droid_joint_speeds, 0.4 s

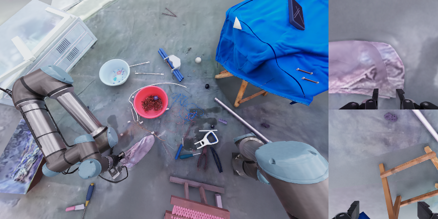R joints 25 -114 103 -91 -63 -64, 380 -741 411, 48 3 -87, -3 100 2, 88. L joints -52 -145 155 -100 -90 -188, -27 329 72, 0 0 -100, -72 70 0, 30. Camera 106 7 870, 28 6 -96, 8 -100 -4

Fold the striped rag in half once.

[0.00, 0.00, 0.00, 0.00, 0.00, 0.00, 0.00, -0.11, 0.00, 0.02, -0.03, 0.00, -0.11, 0.66]
